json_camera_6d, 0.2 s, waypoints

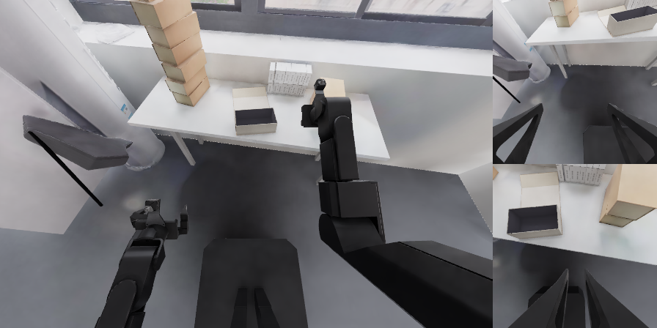R 228 -163 574, 1 -11 99, 100 -1 -1, 24. L -250 144 498, -10 -43 90, 99 6 14, 99. Base. Camera 650, 0 -50 -86
{"right": {"position": [0.228, -0.163, 0.574], "rotation": [-0.006, -0.994, -0.108, 1.000, -0.005, -0.008], "gripper": 0.024}, "left": {"position": [-0.250, 0.144, 0.498], "rotation": [0.116, -0.901, -0.417, 0.988, 0.061, 0.142], "gripper": 0.099}, "base": [0.000, 0.000, 0.000]}

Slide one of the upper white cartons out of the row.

{"right": {"position": [0.228, -0.163, 0.574], "rotation": [-0.006, -0.994, -0.109, 1.000, -0.005, -0.008], "gripper": 0.025}, "left": {"position": [-0.250, 0.143, 0.498], "rotation": [0.116, -0.901, -0.418, 0.988, 0.061, 0.142], "gripper": 0.099}, "base": [0.010, 0.003, -0.003]}
